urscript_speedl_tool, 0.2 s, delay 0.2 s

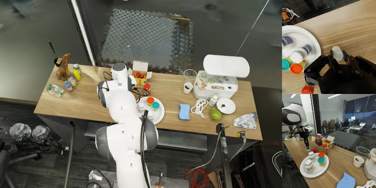R -117 1125 648, 0 100 -1, -90 1 43, 32. Camera 1198, 0 85 52, 100 0 0

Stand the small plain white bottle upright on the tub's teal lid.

speedl(in_tool([-0.012, -0.035, -0.138, 0.00, 0.00, -0.01]), a=5)
rq_move(255)
